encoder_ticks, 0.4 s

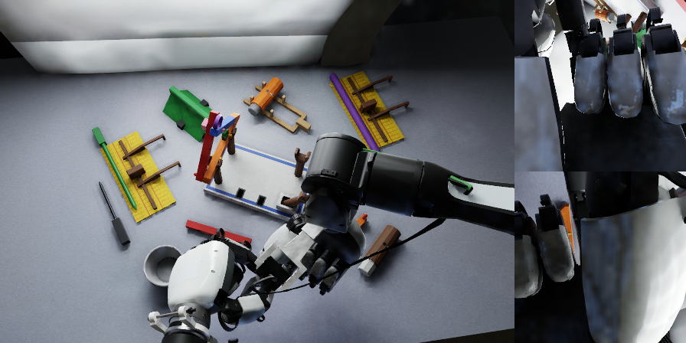R joints -12 -84 61 -4 -87 53, 272 13 104, -29 77 -57, -3 59 81, 24, tips 23 98 80, 27 52 86, 23 74 8, 40 72 -2, 58 70 -13. L joints 59 -73 23 119 89 -109, 270 24 98, 24 -92 -32, 94 30 -16, 17, tips 35 -92 68, 36 -53 75, 15 -76 6, 30 -74 -6, 46 -72 -18. Camera 166 40 744, 40 -2 -92, -6 -100 0
1910,1088,2741,2008,1058,2653,24,23,98,80,27,52,86,23,74,8,40,72,-2,58,70,-13,2723,1215,2311,3405,3058,803,17,35,-92,68,36,-53,75,15,-76,6,30,-74,-6,46,-72,-18

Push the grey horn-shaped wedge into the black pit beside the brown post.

1909,1087,2741,2005,1062,2657,0,24,92,78,27,57,84,23,74,8,40,72,-2,58,70,-13,2723,1215,2311,3405,3058,804,0,35,-92,68,36,-53,75,15,-76,6,30,-74,-6,46,-72,-18
